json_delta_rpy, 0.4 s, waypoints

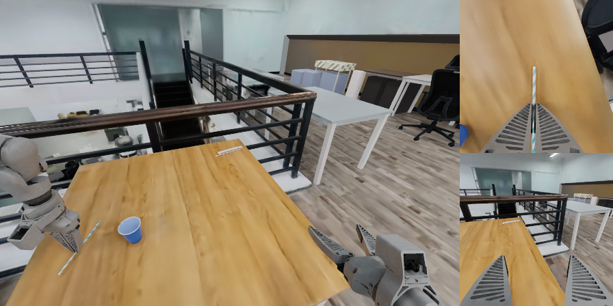R 348 -260 217, 93 0 -36, 0 -100 1, 118. L 416 545 36, 0 2 -100, 8 100 2, 4. Base. Camera 50 24 656, 84 -1 -54, -2 -100 0

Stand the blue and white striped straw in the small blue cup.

{"right": {"position": {"x": 0.0, "y": 0.0, "z": -0.2}}, "left": {"position": {"x": 2.1, "y": -5.0, "z": 97.4}, "rotation": {"roll": 10.8, "pitch": 13.2, "yaw": -19.9}, "grip": 0.03}, "base": {"forward": -0.1, "left": 0.0, "turn_left": 0.0}}
